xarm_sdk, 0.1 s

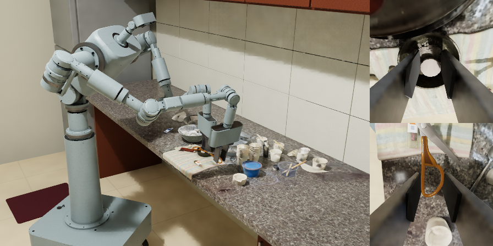R 581 -71 72, -21 14 -97, 60 80 -1, 31. L 471 89 32, 0 -1 -100, 63 -77 1, 29. Camera 1001 -1677 845, -32 88 -34, 94 34 0
right.set_servo_cartesian([581.3, -71.5, 72.1, -179.3, -14.6, 143.1])
right.set_gripper_position(297)
left.set_servo_cartesian([471.1, 89.0, 32.3, 179.6, 0.1, 39.3])
left.set_gripper_position(280)

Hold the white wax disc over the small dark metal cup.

right.set_servo_cartesian([581.3, -71.5, 72.1, -179.3, -14.6, 143.2])
right.set_gripper_position(196)
left.set_servo_cartesian([471.1, 89.9, 27.5, 179.7, 0.1, 39.4])
left.set_gripper_position(212)
